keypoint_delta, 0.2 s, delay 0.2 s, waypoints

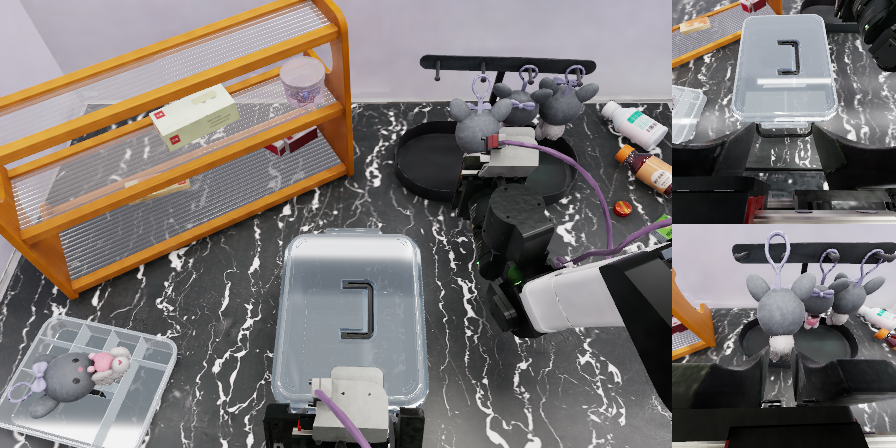R 172 602 497, 2 4 100, 100 3 -3, 31. L -19 568 138, 3 43 90, 100 1 -4, 87. Camera 705, -5 83 56, 100 6 0

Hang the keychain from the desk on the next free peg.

R507496525504499499495500500 L500500500505500499496500500
